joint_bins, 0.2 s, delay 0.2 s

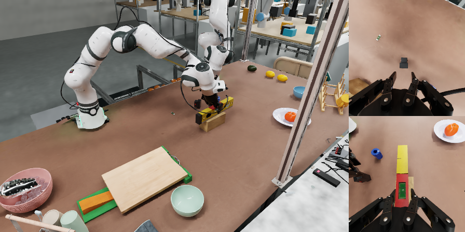R joints 49 40 1 -93 33 146 -69, 465 81 107, -3 42 -90, 100 6 -1, 46. L joints -34 8 -14 -143 -22 146 120, 280 163 96, -22 -14 -97, -51 86 0, 50. Camera 1270 -850 857, -67 51 -55, 61 79 -1

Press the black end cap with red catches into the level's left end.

128 129 128 129 128 128 128 1 128 133 125 128 128 133 127 143
